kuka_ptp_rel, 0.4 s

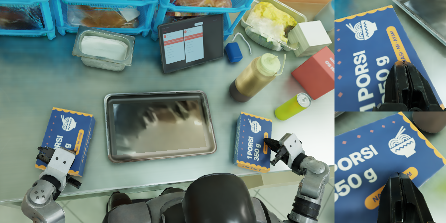R joints 20 -53 -48 -11 22 25 70, 212 -321 58, 69 38 -62, 61 -77 19, 0. L joints 27 41 59 -40 -30 48 -63, 185 265 57, 74 -38 -55, -50 -86 -8, 0. Camera -3 194 849, 36 -23 -91, -7 -97 22

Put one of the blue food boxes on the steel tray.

R: PTP_REL {A1 -0.23, A2 -3.52, A3 -4.01, A4 -7.16, A5 4.76, A6 8.37, A7 1.89}
R: GRIP(41.1)
L: PTP_REL {A1 -0.43, A2 6.38, A3 4.72, A4 0.19, A5 -1.71, A6 4.59, A7 -2.29}
